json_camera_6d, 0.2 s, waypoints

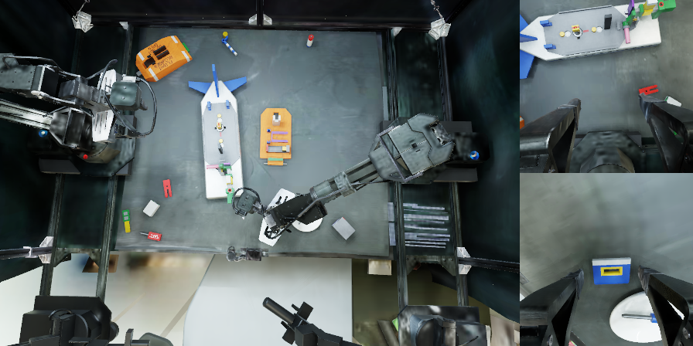R 51 137 941, -1 18 98, 42 -89 16, 56. L -277 -121 741, 48 18 86, -3 98 -19, 60. Camera 963, 0 -18 -98
{"right": {"position": [0.051, 0.137, 0.941], "rotation": [-0.907, -0.416, 0.068, 0.421, -0.892, 0.162], "gripper": 0.056}, "left": {"position": [-0.277, -0.121, 0.741], "rotation": [0.877, -0.067, -0.476, -0.026, 0.982, -0.187], "gripper": 0.060}}

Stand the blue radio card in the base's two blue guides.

{"right": {"position": [0.051, 0.137, 0.941], "rotation": [-0.907, -0.413, 0.077, 0.420, -0.892, 0.165], "gripper": 0.014}, "left": {"position": [-0.277, -0.121, 0.741], "rotation": [0.876, -0.067, -0.478, -0.026, 0.982, -0.187], "gripper": 0.060}}
